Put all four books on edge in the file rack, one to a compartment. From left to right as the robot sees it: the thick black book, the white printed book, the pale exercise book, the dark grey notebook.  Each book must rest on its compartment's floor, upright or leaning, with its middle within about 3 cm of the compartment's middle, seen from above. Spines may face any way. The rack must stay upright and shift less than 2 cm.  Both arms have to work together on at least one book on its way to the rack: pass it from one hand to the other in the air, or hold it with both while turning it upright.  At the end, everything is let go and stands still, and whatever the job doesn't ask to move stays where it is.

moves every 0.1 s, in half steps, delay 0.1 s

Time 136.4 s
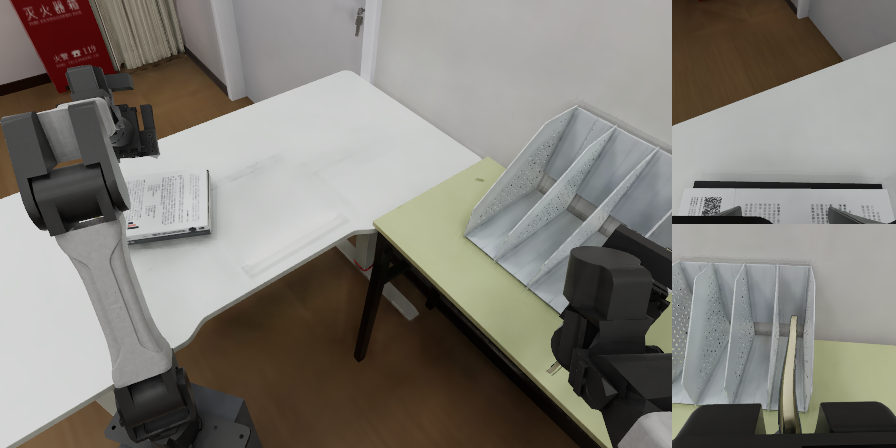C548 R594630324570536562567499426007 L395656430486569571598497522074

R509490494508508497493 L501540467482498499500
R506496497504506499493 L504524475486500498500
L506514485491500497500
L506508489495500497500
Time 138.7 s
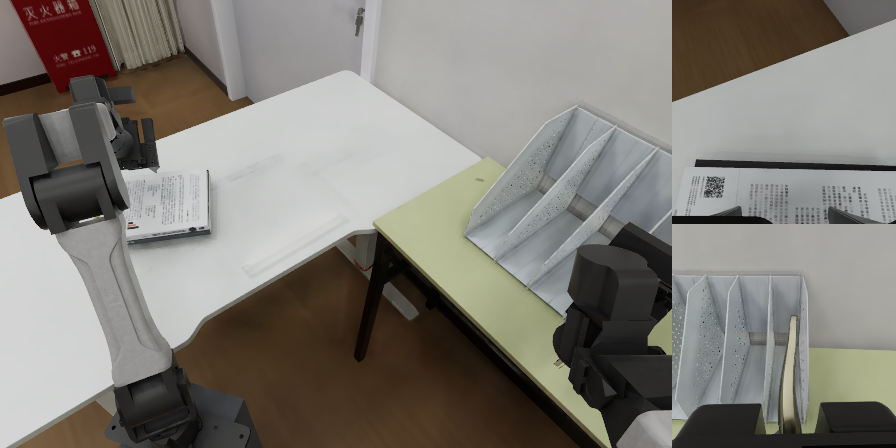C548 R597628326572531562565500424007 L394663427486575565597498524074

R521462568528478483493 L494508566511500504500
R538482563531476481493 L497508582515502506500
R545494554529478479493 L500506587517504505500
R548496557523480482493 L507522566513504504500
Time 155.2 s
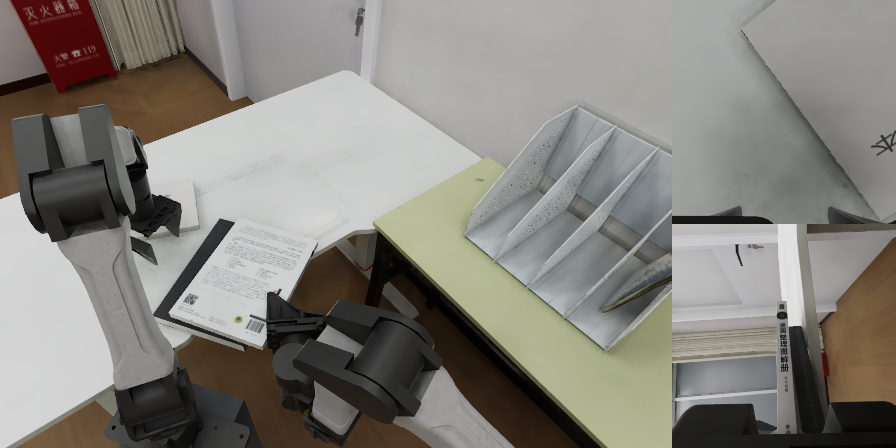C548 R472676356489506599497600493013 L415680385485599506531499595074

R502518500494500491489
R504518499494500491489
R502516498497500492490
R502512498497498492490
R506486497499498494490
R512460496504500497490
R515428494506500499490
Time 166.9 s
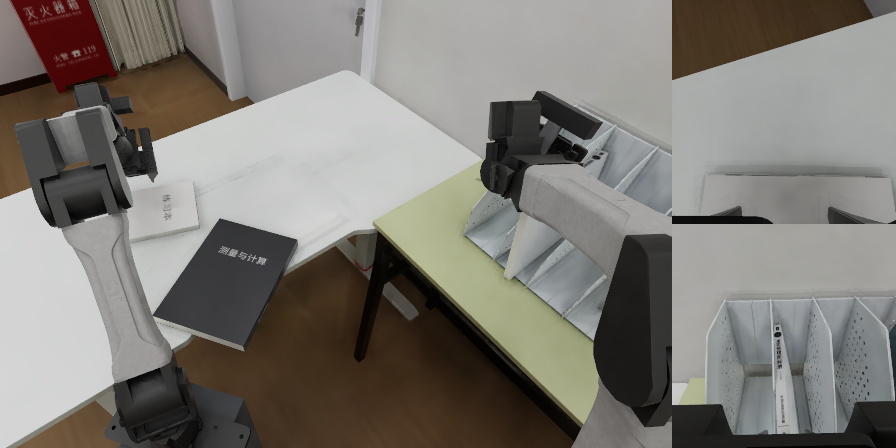C548 R592627383577534554558499418031 L390671426482582555595500532074

R433554438485492519537
R419562438487488522524
R407572440490484528500
R404580445495482533500
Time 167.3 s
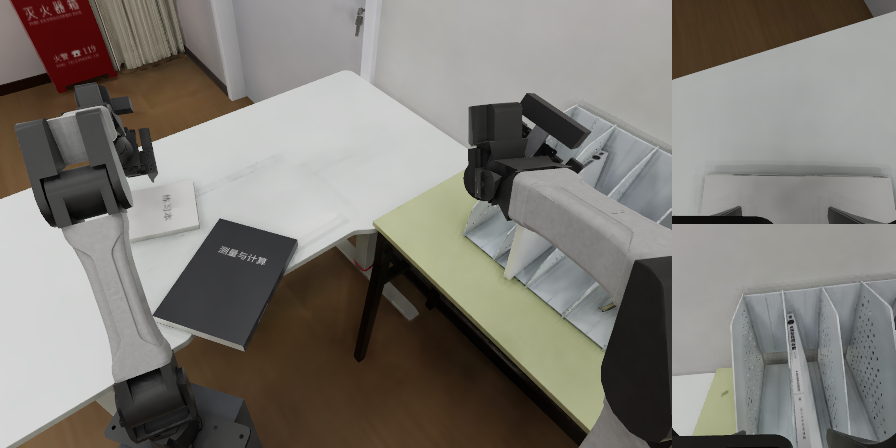C548 R579626380571536560561512421069 L390671426482582555595500532074

R429582449491486530500
R430582453493486532500
R422580458498484535500
R431572459497484529500
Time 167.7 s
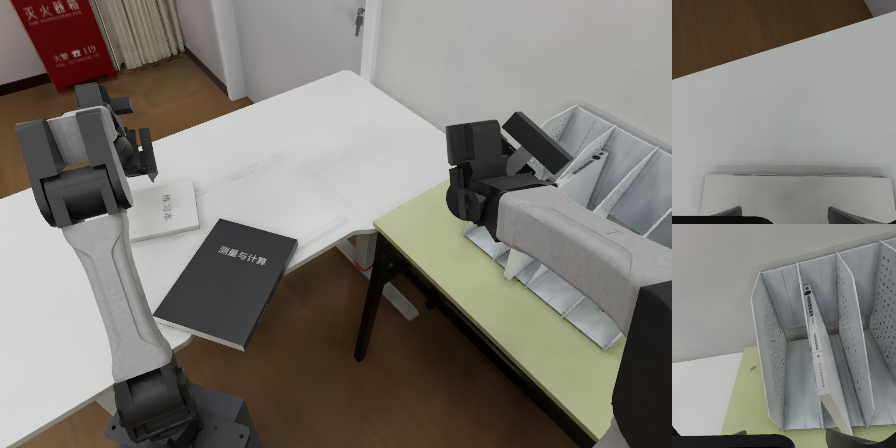C548 R567630377562541568562528427069 L390671426482582555595500532074

R422570458499482533500
R419568460504482536500
R433568460499484529500
R427568459501484530500
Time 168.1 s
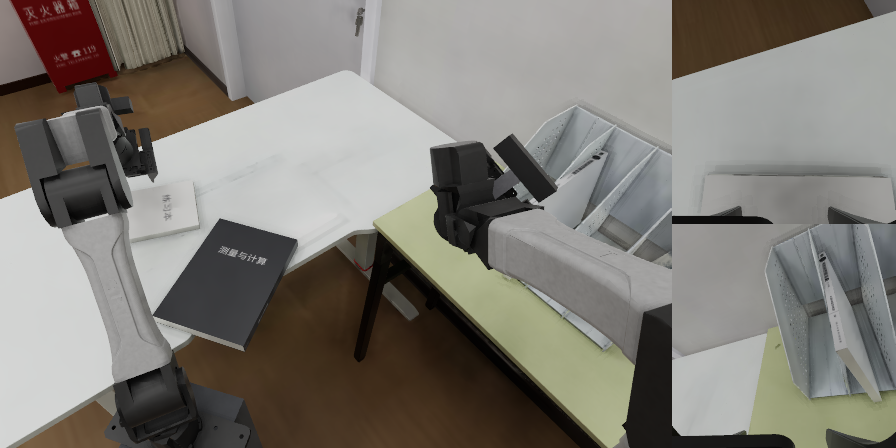C548 R556633375550542576561545435069 L390671426482582555595500532074

R421568460503484534500
R433566460499486529500
R427566459501484530500
R423564460505484534500
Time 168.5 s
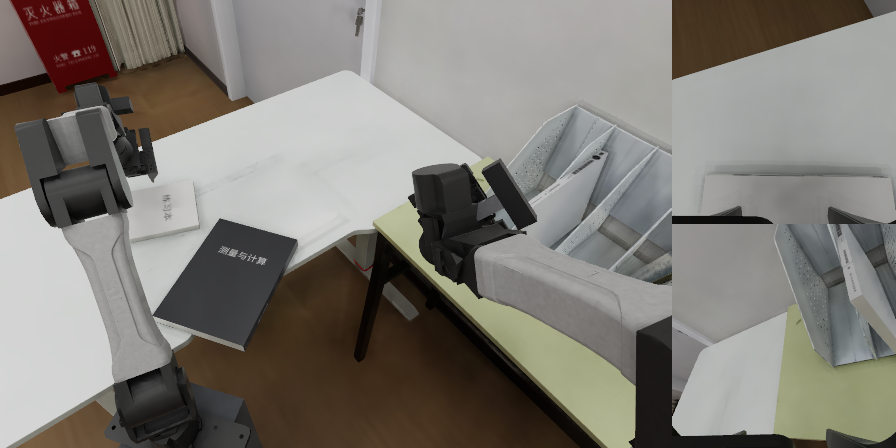C548 R545636373539541582556560443069 L390671426482582555595500532074

R436566458500484526500
R430566457502482528500
R427558461505484532500
R439560461502486524500
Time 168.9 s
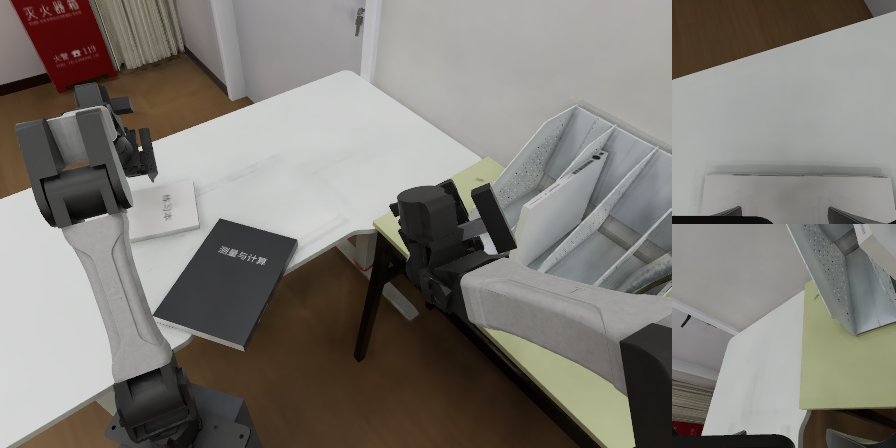C548 R534638371528537588548575454069 L390671426482582555595500532074

R431564459502484526500
R429570459505484530500
R443580461497484521500
R438588457498484523500
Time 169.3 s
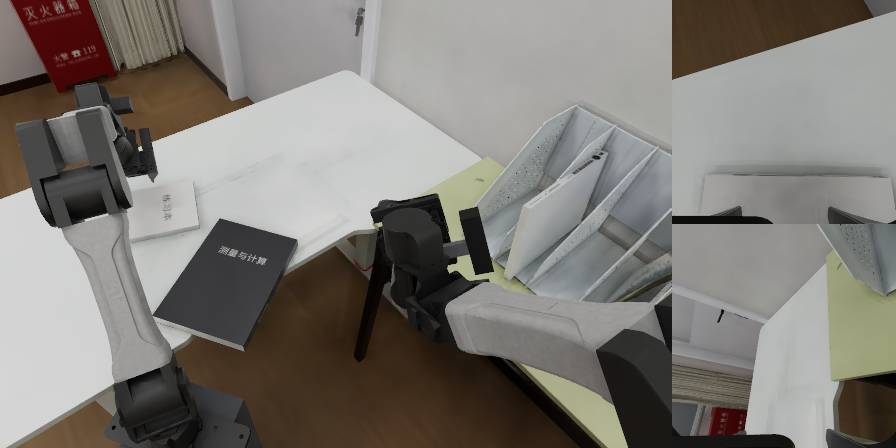C548 R522638369516529594536587467069 L390671426482582555595500532074

R434580458502484526500
R447574460501486520500
R446586456499486520500
R449588458502488522500
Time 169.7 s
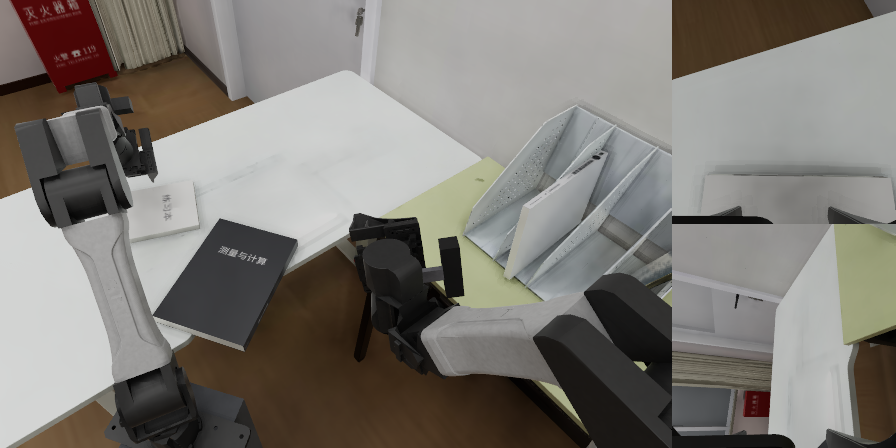C548 R511642366506523597523594476069 L390671426482582555595500532074

R449592458501488520500
R448604454496488513500
R454600455495490509500
R455600457495490509500
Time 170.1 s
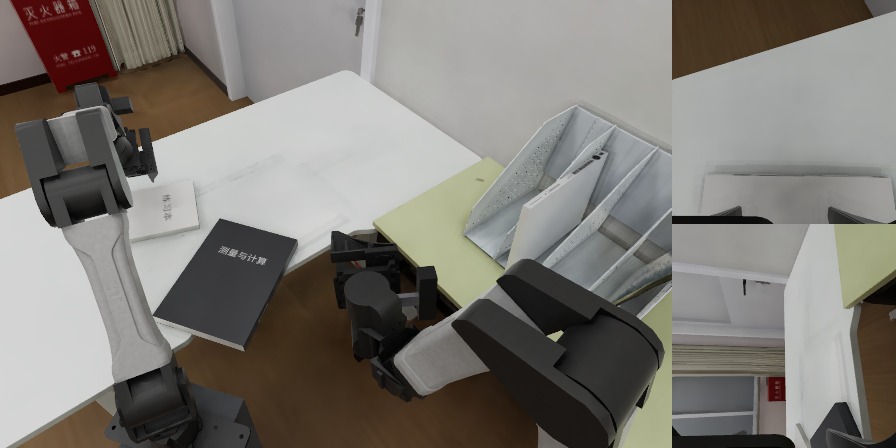C548 R501649362497517599511598484069 L390671426482582555595500532074

R472586464492492501500
R469586469492494501500
R461582472494494501500
R450594468494492501500
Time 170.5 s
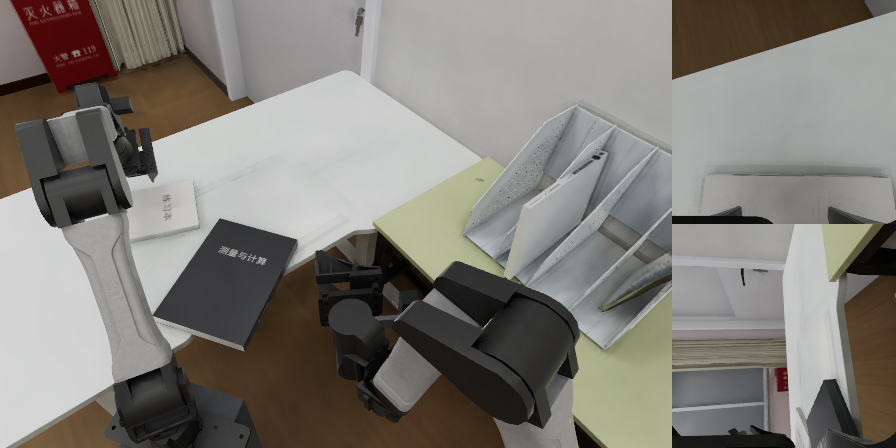C548 R494657359493513599504599487069 L390671426482582555595500532074

R447610462491490495500
R456608465491492493500
R460598468491494493500
R473584472491496491500
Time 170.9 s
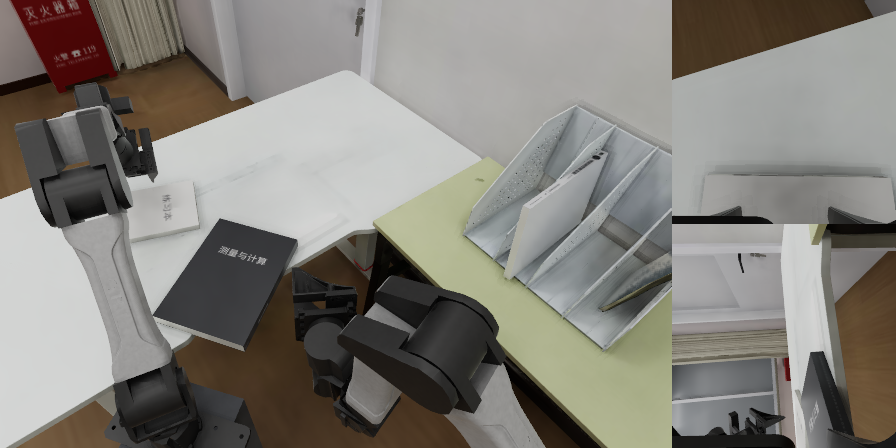C548 R483666356488510599498599489069 L390671426482582555595500532074

R481582473488496488500
R490580475488494486500
R492584477487494482500
R496588476487494480500
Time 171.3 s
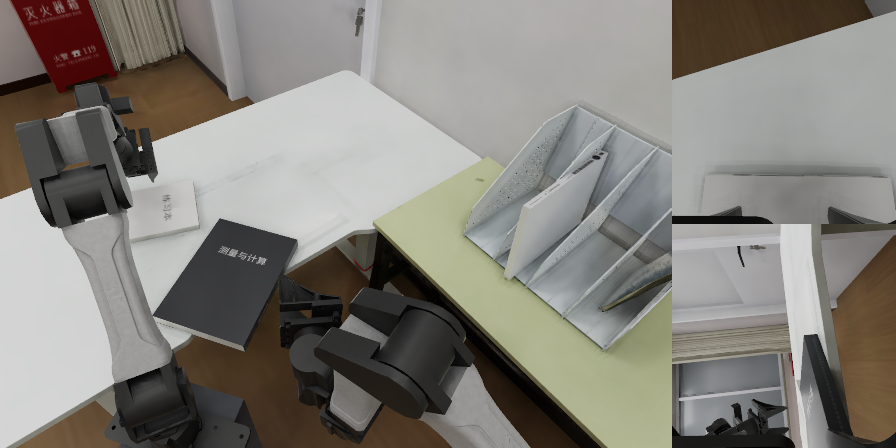C548 R477669355486508599494599491069 L390671426482582555595500532074

R496586474485494480500
R498582474485494480500
R500580476484494478500
R500580476486494478500
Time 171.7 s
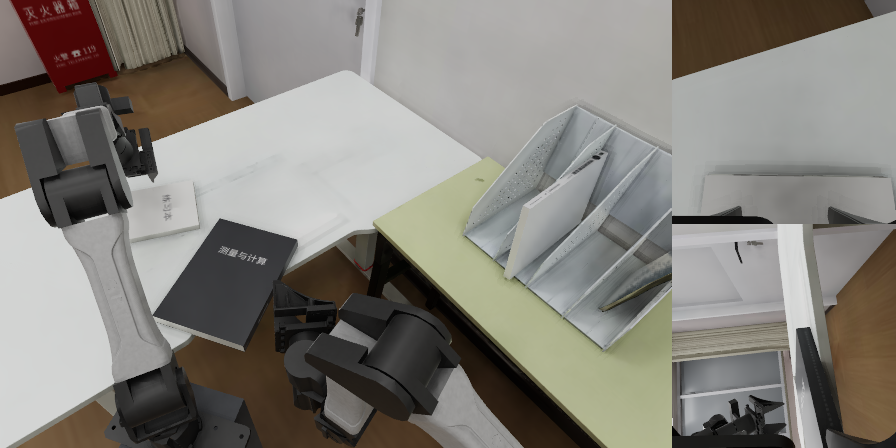C548 R475672354485507599493599492069 L390671426482582555595500532074

R500584476486494478500
R504580477484494476500
R508576476484496476500
R513570480484496476500
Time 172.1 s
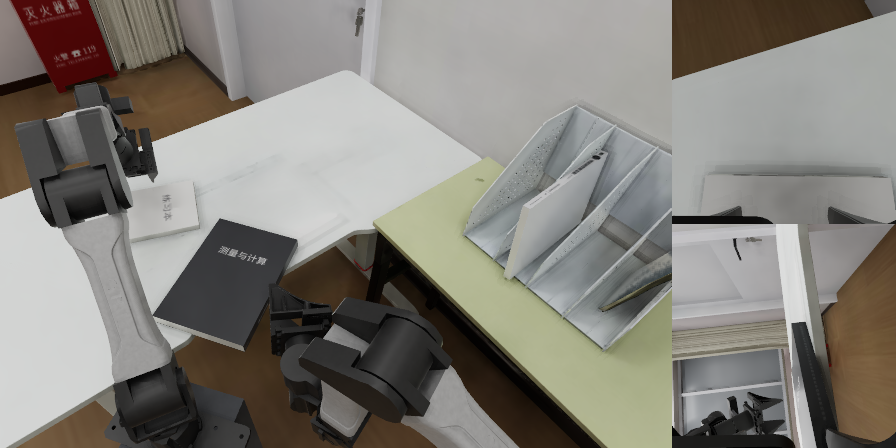C548 R473673354484507599493599492069 L390671426482582555595500532074

R513570480484496476500
R511572480484496476500
R511572480484496476500
R511570480484496476500
R513564482486496478500
R510546488489496484500
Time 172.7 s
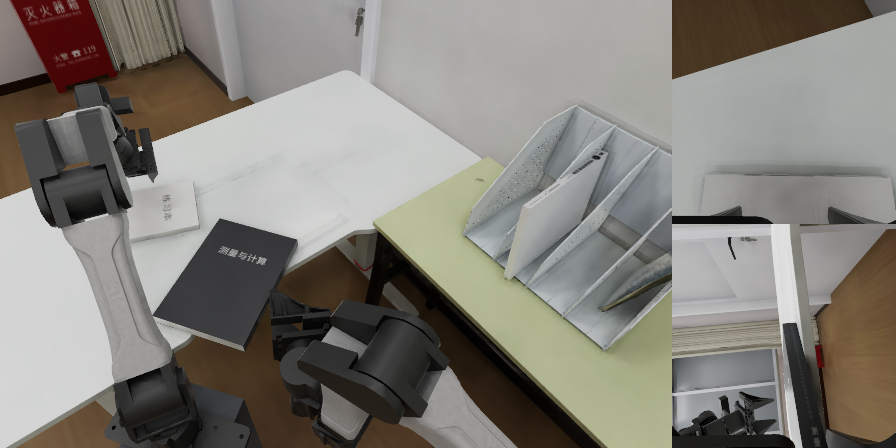C548 R474678352484511598497599489069 L390671426482582555595500532074

R503524495494498491500
R498508498
hold
R496496501
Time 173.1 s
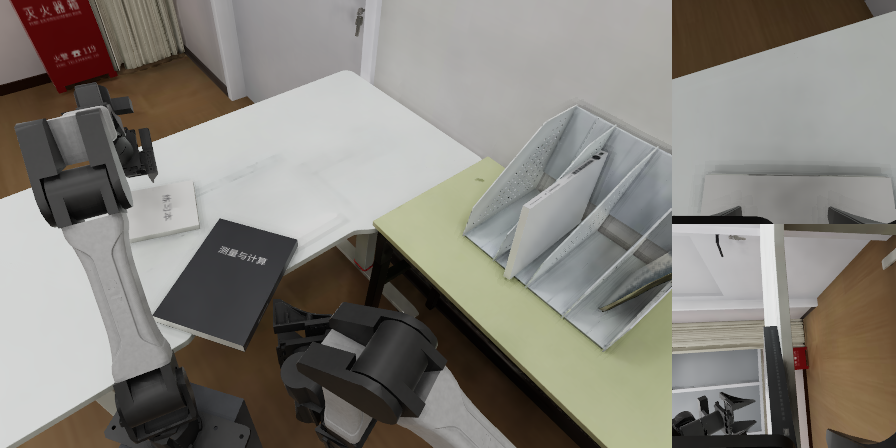C548 R475683351484516598503599485069 L390671426482582555595500532074

R496494501
R496494503
R498496502
R498494502
R498496502
R498496502
R498494502
R498496500
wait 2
R487502510504498499500
R475508520508498497500
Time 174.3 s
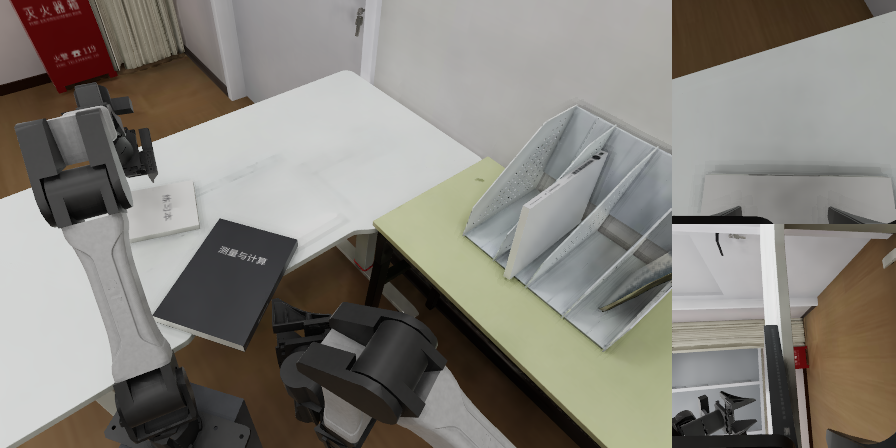C548 R475682351484515598503599485069 L390671426482582555595500532074

R462510530510498496500
R463510534510500498500
R465504534510500498500
R467502532510500498500
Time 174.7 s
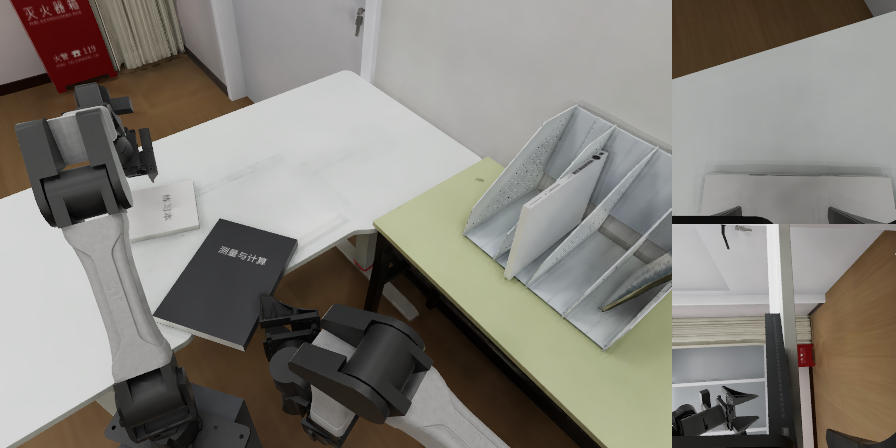C548 R468684355483510598502599490069 L390671426482582555595500532074

R472502527508500501500
R478502526508502501500
R491504518504502499460
R500504512502502498460
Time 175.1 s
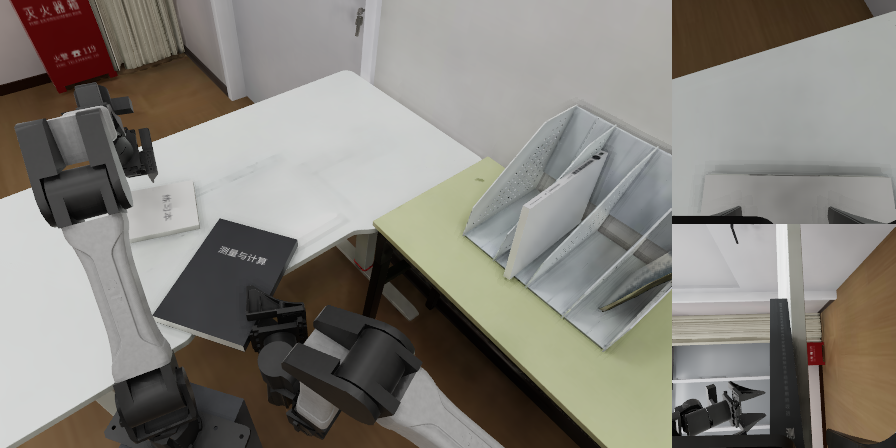C548 R461683359482505598500600495061 L390671426482582555595500532074

R507504507500502498460
R509506507500502498468
R509510507497502496478
R509514507497502496480
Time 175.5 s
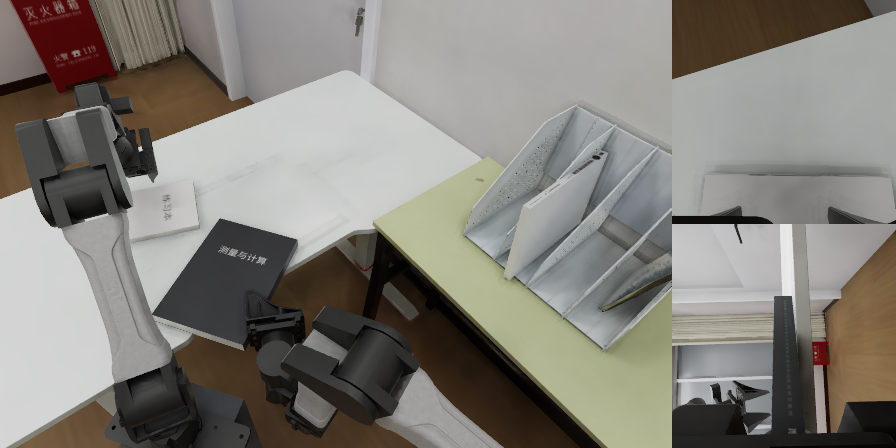C548 R461682359482503598499600497021 L390671426482582555595500532074

R509514505497502496480
R509512505497502496480
R507508505
R507504505500502500490
R511476504503502504490
R514448502504502510490
R518414501506502515490
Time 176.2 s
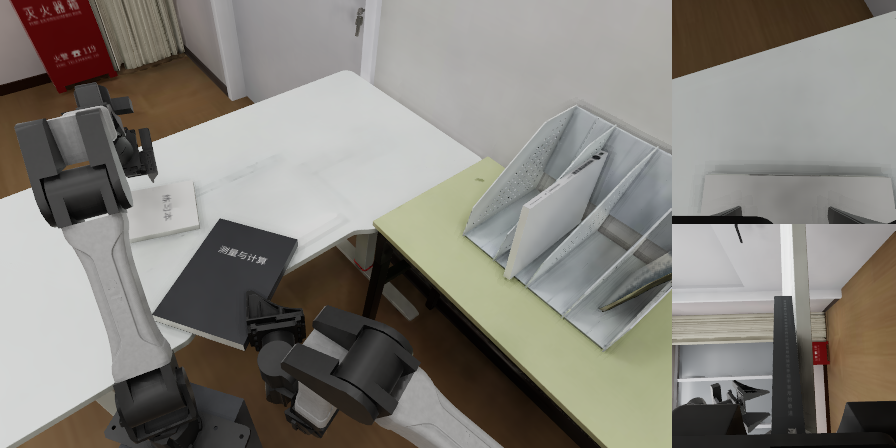C548 R461682359482503598499600497021 L390671426482582555595500532074

R522380500509502519490
R518350501514504526490
R509356507517504530490
R505330507522506539490
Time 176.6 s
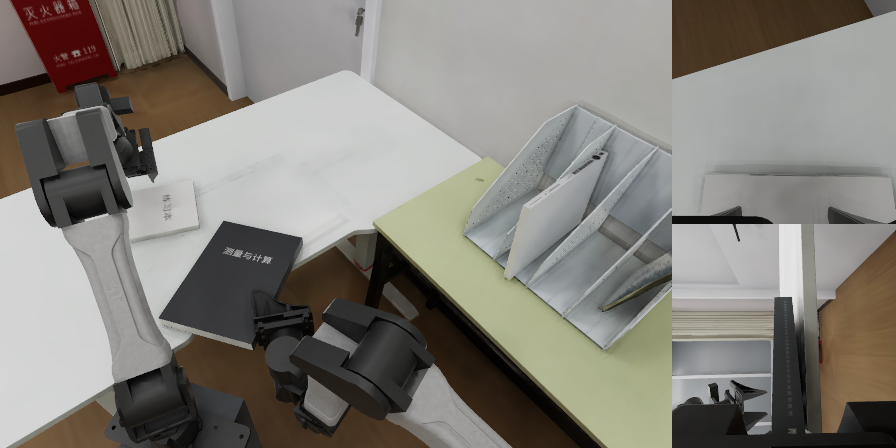C548 R465679358480507598504600494021 L390671426482582555595500532074

R502336510523506543490
R502340510523506543490
R500344510525506545490
R498346511526504547490
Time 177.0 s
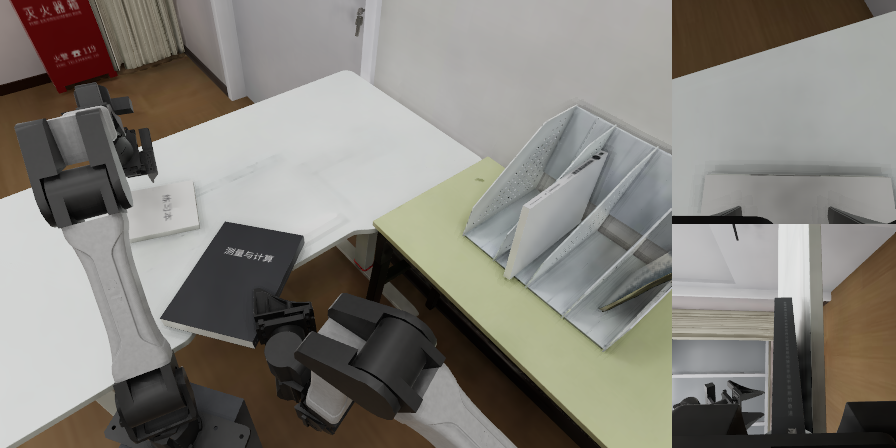C548 R466678358481509598507599492021 L390671426482582555595500532074

R498348511526504547490
R498348511526506547490
R498350511526504548490
R498354511526504548490
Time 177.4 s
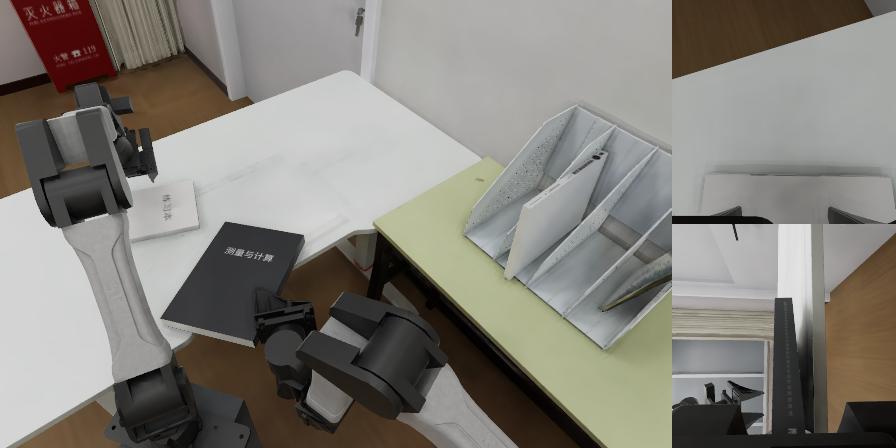C548 R466677358481510598508599492021 L390671426482582555595500532074

R501324508529504554490
R499328506531502554490
R496338503531500556490
R496322499534498559490
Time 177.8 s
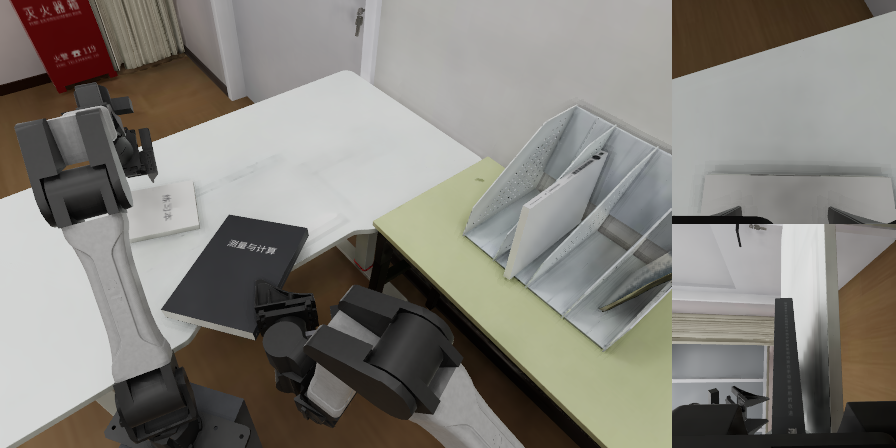C548 R467671359484509598507599492021 L390671426482582555595500532074

R497346496531498556490
R501332494531498554490
R497344496531498552490
R501330494530496550490
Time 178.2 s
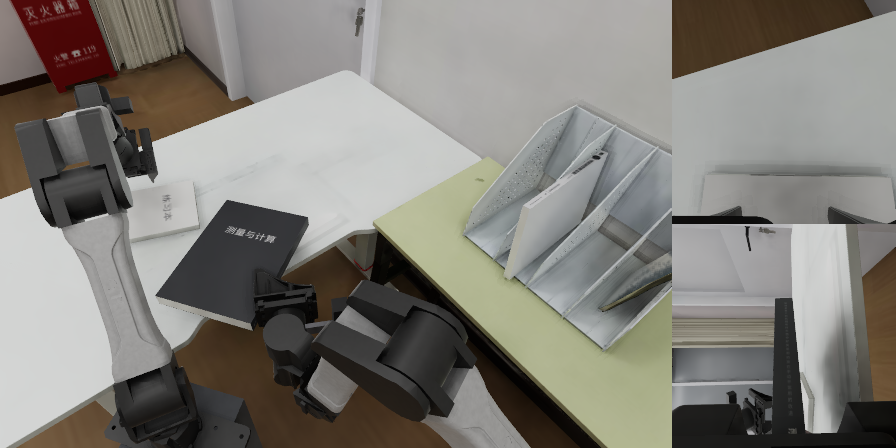C548 R467663360484506599503600494021 L390671426482582555595500532074

R499348496528496548490
R510350496523498533490
R520354497517498519490
R550354496511502502490
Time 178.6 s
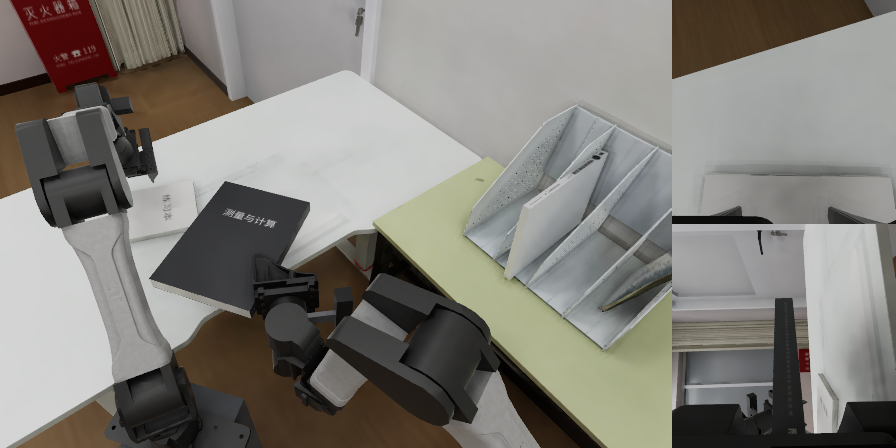C548 R468654360485503599499600497021 L390671426482582555595500532074

R573354498509504491490
R579366499508504485490
R575384502505504483490
R545412501506500489490
